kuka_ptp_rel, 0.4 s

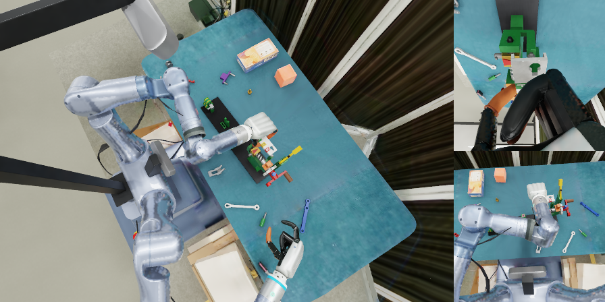R joints -28 -78 102 -91 146 50 -201, 302 -358 301, 10 100 0, 100 -10 0, 39, tips -38 91 118, -59 124 141, -43 77 79, -57 76 66, -73 78 56. L joints -107 -100 -53 -81 -31 97 75, 435 -88 236, 7 -51 -86, 99 12 1, 34, tips 14 92 122, 35 127 142, 30 83 80, 44 81 69, 59 84 56. Camera 197 -224 1051, 12 20 -97, 87 -50 0

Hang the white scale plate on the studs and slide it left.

R: GRIP(42.1)
L: PTP_REL {A1 -2.50, A2 -2.65, A3 0.20, A4 5.18, A5 0.51, A6 -1.81, A7 0.10}
L: GRIP(0.0)
